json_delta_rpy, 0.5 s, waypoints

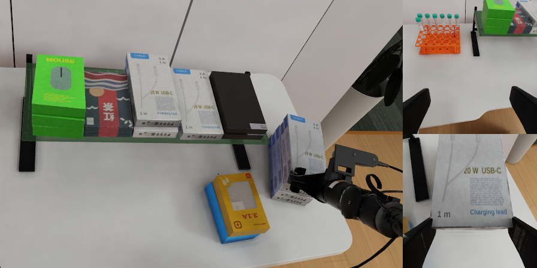R 254 -403 123, 63 -22 -75, -33 -94 -1, 88. L 101 293 267, 84 -13 -53, -12 -99 6, 100. Camera -110 200 859, 52 -38 -76, -25 -92 29

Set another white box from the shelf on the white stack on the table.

{"right": {"position": {"x": 0.0, "y": -0.6, "z": -1.1}, "rotation": {"roll": -0.2, "pitch": 0.2, "yaw": 0.2}, "grip": 1.00}, "left": {"position": {"x": 0.0, "y": -0.2, "z": 0.1}, "rotation": {"roll": -0.1, "pitch": 0.0, "yaw": 0.0}}}
